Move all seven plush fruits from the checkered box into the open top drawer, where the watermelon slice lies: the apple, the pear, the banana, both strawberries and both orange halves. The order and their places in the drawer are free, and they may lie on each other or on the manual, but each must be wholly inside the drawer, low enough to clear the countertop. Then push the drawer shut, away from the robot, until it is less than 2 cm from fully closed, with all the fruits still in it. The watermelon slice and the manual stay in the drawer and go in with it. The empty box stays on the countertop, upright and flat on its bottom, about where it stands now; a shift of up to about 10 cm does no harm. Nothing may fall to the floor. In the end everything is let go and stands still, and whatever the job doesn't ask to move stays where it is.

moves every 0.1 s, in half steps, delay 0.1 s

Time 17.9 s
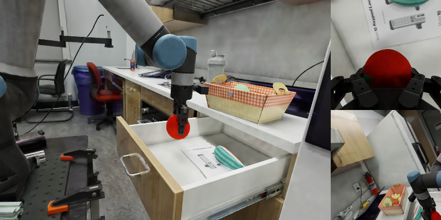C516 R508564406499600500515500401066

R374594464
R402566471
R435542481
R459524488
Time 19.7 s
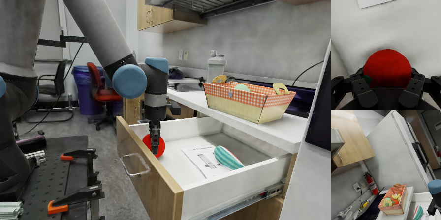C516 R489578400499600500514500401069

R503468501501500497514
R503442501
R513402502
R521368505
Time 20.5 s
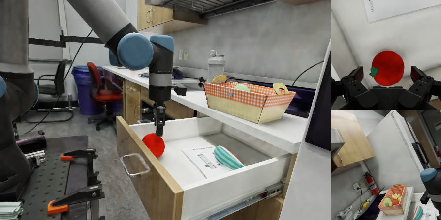C516 R494560401499600501513501401085

R596398526513504507500
R603404526514504506500
R608406528515504508500
R620400533515506508500
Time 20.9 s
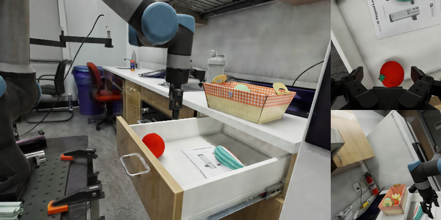C516 R506547405496600507511507401085

R630392534516506509500
R638388537516506509500
R641388538519506510500
R608414528514506509500
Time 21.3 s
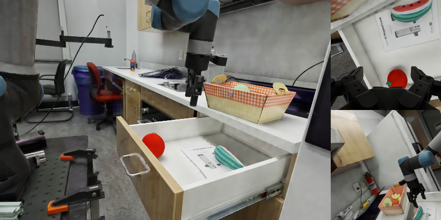C516 R521534409493599513508514401085

R608414528515506508500
R613414528515506508500
R625408533515506508500
R637402535516506509500
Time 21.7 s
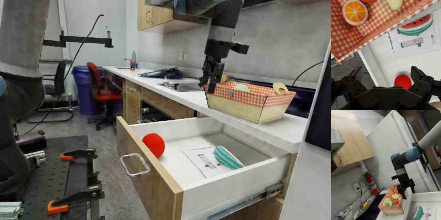C516 R535524413490597520505520402085

R643400538516506509500
R648400538516506509500
R614424530513504507500
R578448519509504504500
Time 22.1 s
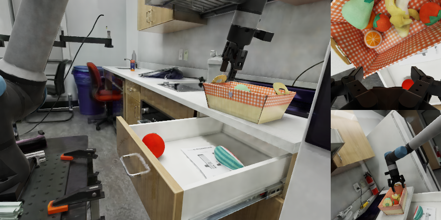C516 R553510418486595527502528404085

R544470510506502503500
R522486504
R512492501
R507496501
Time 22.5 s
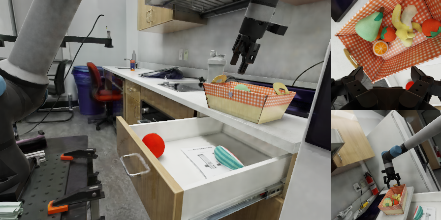C516 R558507419486595529501530405085

hold
hold
hold
hold
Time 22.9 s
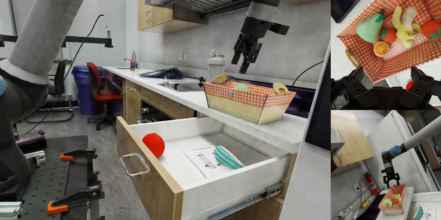C516 R559507419485594530500530405085

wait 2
R502542517
R510632556
R509720593502498499500
R505702586
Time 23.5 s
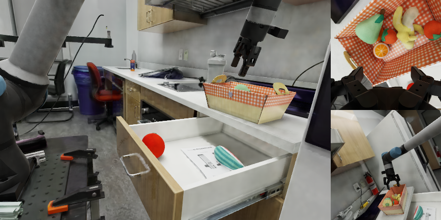C516 R560512421485594530501530405085

R497698583
R493636558
R493588538
R494550522
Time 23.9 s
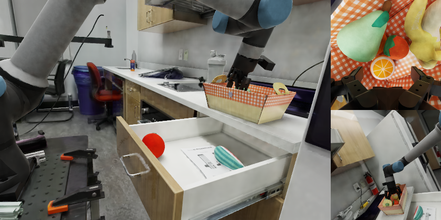C516 R561535431486594531501531405085

R495526512
R497514506
R497508504
hold
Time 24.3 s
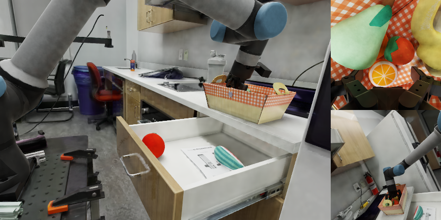C516 R560539433486594531501531405085

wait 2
R499496498
R499496498
R499496498
R501496497
R502496499
R502496499
R502496499
R502496499
